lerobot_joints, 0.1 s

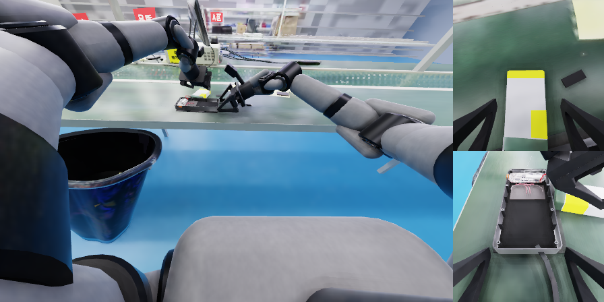R joints -58 29 -40 -94 39 32 -55, 567 75 18, 3 86 -50, 100 -3 0, 89. L joints -85 33 -59 -63 94 53 9, 669 169 47, 63 -18 -76, -26 -97 1, 78. Torso joints 320. Base. Camera 64 61 250, 71 -2 -71, 0 -100 2
{"right_j1.pos": -58.1, "right_j2.pos": 29.5, "right_j3.pos": -39.8, "right_j4.pos": -93.8, "right_j5.pos": 39.1, "right_j6.pos": 32.1, "right_j7.pos": -55.4, "right_grip.pos": 99, "left_j1.pos": -85.0, "left_j2.pos": 33.2, "left_j3.pos": -58.7, "left_j4.pos": -63.3, "left_j5.pos": 93.9, "left_j6.pos": 52.7, "left_j7.pos": 8.8, "left_grip.pos": 86, "t1.pos": 320.0, "forward.pos": 0.0, "left.pos": 0.0, "turn_left.pos": 0.0}

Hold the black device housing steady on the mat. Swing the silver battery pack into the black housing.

{"right_j1.pos": -57.9, "right_j2.pos": 28.6, "right_j3.pos": -39.8, "right_j4.pos": -93.6, "right_j5.pos": 39.1, "right_j6.pos": 32.1, "right_j7.pos": -54.4, "right_grip.pos": 99, "left_j1.pos": -86.7, "left_j2.pos": 32.9, "left_j3.pos": -64.9, "left_j4.pos": -61.6, "left_j5.pos": 96.2, "left_j6.pos": 50.1, "left_j7.pos": 7.5, "left_grip.pos": 86, "t1.pos": 320.0, "forward.pos": -0.2, "left.pos": 0.2, "turn_left.pos": 0.0}
